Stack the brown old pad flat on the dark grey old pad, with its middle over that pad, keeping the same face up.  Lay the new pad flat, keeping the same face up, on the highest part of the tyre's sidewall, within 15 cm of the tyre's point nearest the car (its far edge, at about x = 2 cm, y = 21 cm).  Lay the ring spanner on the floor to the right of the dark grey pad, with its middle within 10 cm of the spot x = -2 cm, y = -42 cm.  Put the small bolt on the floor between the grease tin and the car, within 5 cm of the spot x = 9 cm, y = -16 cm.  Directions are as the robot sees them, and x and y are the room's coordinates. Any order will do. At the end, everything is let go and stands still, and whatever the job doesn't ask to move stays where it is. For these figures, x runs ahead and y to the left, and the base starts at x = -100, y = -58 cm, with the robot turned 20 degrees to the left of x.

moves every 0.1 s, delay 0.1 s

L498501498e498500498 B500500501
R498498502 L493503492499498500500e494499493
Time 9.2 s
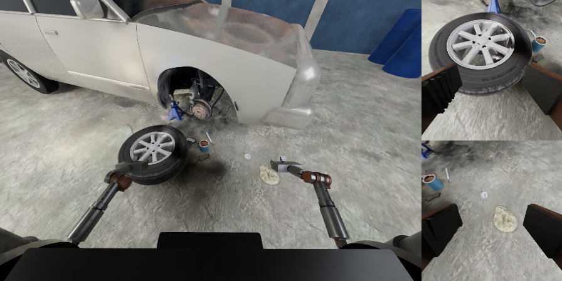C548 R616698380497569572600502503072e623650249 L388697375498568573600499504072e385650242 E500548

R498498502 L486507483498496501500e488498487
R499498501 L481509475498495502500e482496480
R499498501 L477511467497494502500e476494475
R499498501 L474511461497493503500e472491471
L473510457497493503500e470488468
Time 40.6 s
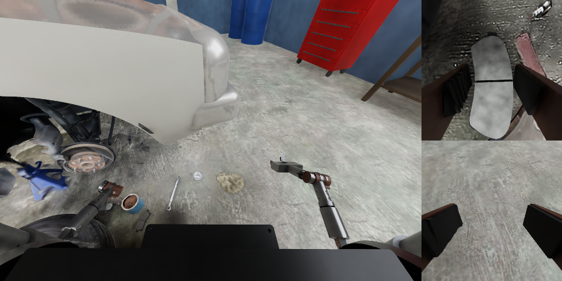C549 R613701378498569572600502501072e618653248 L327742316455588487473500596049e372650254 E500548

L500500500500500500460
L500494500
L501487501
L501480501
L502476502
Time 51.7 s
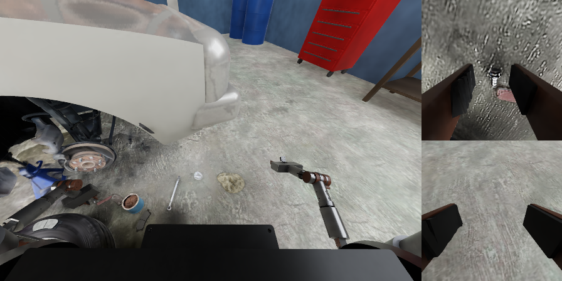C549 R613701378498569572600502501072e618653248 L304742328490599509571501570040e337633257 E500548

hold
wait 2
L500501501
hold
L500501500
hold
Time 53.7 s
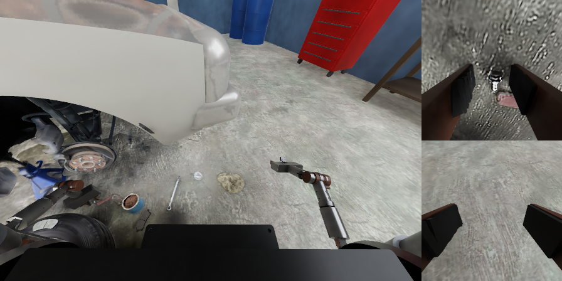C549 R613701378498569572600502501072e618653248 L304745328490599509571501570040e338633259 E500548

L500500500
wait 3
L501500501
L501500502
L502500502
L501500501500500500461
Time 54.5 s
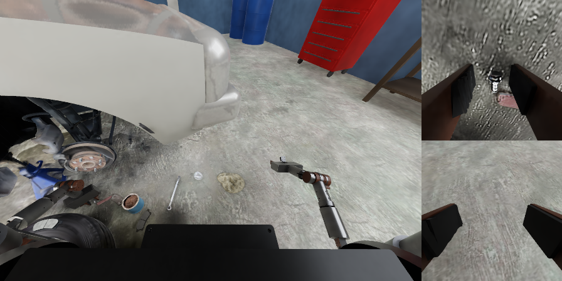C549 R613701378498569572600502501072e618653248 L304745328490599509572501570039e338633259 E500548

L501500500500500500461
L500500500500500500482
L499501499500500500485
L500500500500500500485
L500500500500500500485
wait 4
L503492500
L505483501
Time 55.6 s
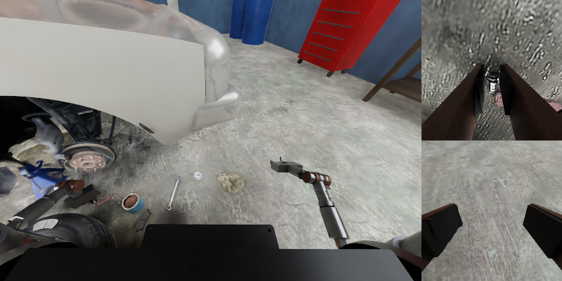C549 R613701378498569572600502501072e618653248 L306744329490599509572500570017e339634258 E500548

L516480503
L528479505
L544485508
L555491511
L561497514
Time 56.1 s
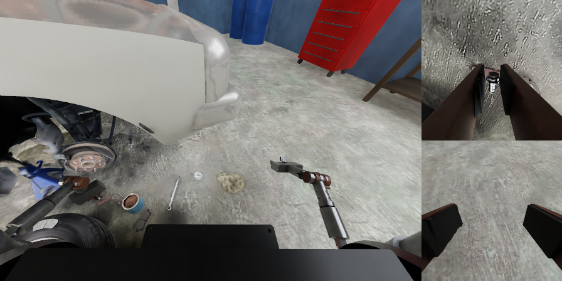C549 R613701378498569572600502501072e618653248 L320735331490599509572501570017e341636253 E500548

L562500516
L558501521
L552500525
L545502523
L542505519
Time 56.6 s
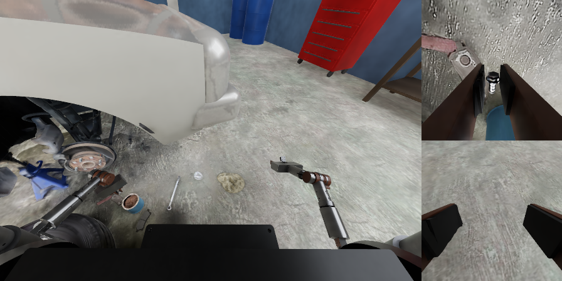C549 R613701378498569572600502501072e618653248 L349735341490599509572501570017e354643258 E500548

L534509515
L530512513
L521514509
L515516506
L507514503
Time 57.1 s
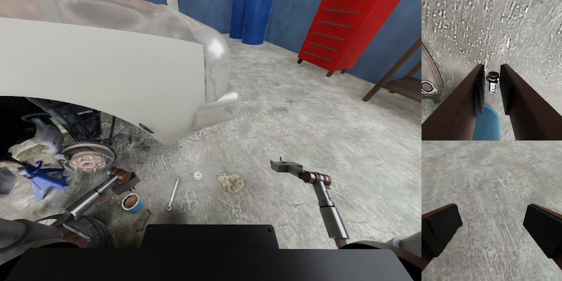C549 R613701378498569572600502501072e618653248 L364741347490599509572501570017e364646266 E500548

L503511501
L501506501500500500524
L501501501500500500524
L500500500500500500513
hold
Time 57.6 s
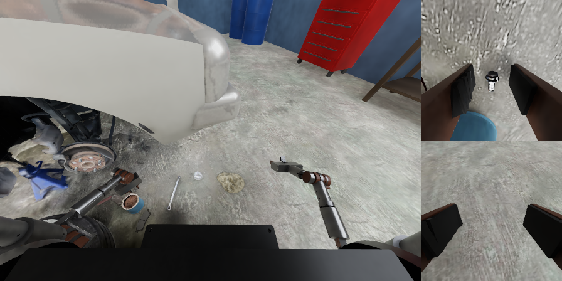C549 R613701378498569572600502501072e618653248 L365744348490599509572501569040e366646268 E500548

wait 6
L498490498500499500500
L496480496500498500500
L488475486498494498527
L479472477497490496527
L472477471497488496509
